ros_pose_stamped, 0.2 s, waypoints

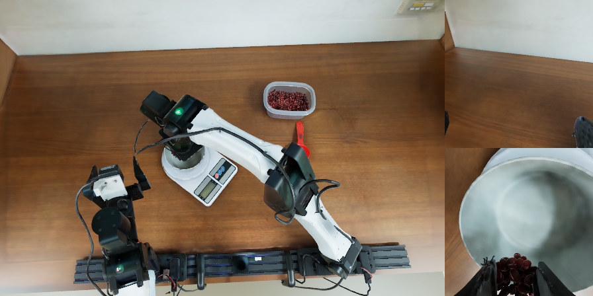R 311 162 112, 13 18 -97, -74 -64 -22, 22. L 236 308 185, 96 25 -11, 25 -97 0, 95. Camera -15 51 864, 39 -1 -92, -4 -100 0
right_pose: {position: {x: 0.3106, y: 0.1623, z: 0.1122}, orientation: {x: -0.905, y: 0.411, z: -0.022, w: 0.111}}
right_gripper: {position: 0.0219}
left_pose: {position: {x: 0.2363, y: 0.3078, z: 0.1853}, orientation: {x: -0.740, y: -0.095, z: -0.660, w: 0.084}}
left_gripper: {position: 0.0952}

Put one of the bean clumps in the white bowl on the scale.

right_pose: {position: {x: 0.3050, y: 0.1626, z: 0.0768}, orientation: {x: -0.906, y: 0.417, z: -0.014, w: 0.078}}
right_gripper: {position: 0.0200}
left_pose: {position: {x: 0.2363, y: 0.3077, z: 0.1852}, orientation: {x: -0.740, y: -0.094, z: -0.660, w: 0.085}}
